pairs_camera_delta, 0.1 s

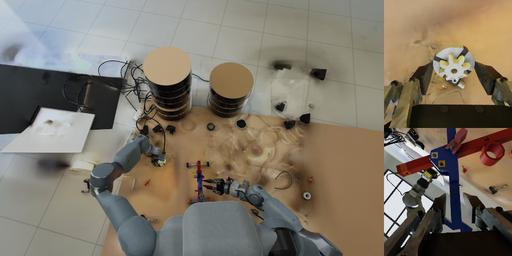R 72 318 1258, -88 -8 46, 4 97 24, 30. L -204 228 1479, 27 46 84, -27 88 -39, 64. Camera 1517, 0 -40 -92

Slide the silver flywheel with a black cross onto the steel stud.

R: position x=-1 y=+1 z=+1 rotation rx=-0.2 ry=+0.1 rz=+0.0 grip=+1 | L: position x=+12 y=+21 z=-6 rotation rx=-2.5 ry=+3.6 rz=-4.0 grip=-41
